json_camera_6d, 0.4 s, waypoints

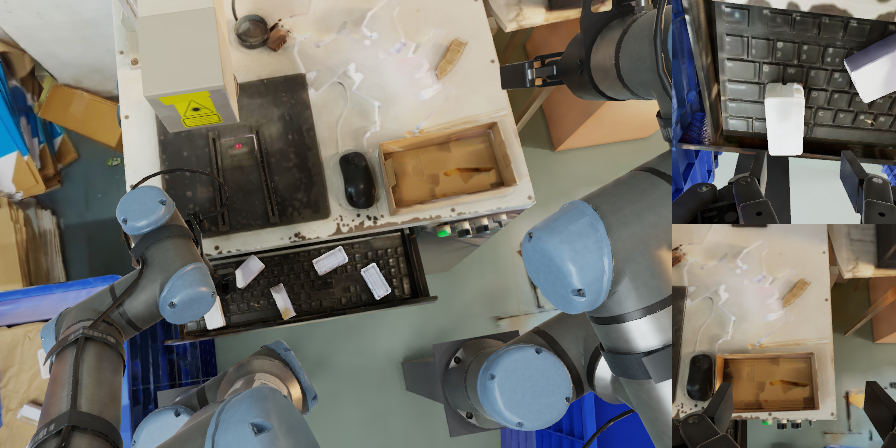R 259 -192 666, -7 -23 97, 98 -18 3, 87. L -232 148 997, 11 55 83, 96 -27 5, 53. Camera 1013, 0 -25 -97
{"right": {"position": [0.259, -0.192, 0.666], "rotation": [-0.164, -0.958, -0.236, 0.984, -0.176, 0.029], "gripper": 0.087}, "left": {"position": [-0.232, 0.148, 0.997], "rotation": [-0.252, -0.793, 0.555, 0.962, -0.269, 0.052], "gripper": 0.053}}

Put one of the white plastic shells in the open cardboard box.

{"right": {"position": [0.259, -0.192, 0.666], "rotation": [-0.164, -0.958, -0.236, 0.984, -0.176, 0.029], "gripper": 0.087}, "left": {"position": [-0.247, 0.155, 1.022], "rotation": [-0.259, -0.771, 0.582, 0.959, -0.276, 0.061], "gripper": 0.052}}
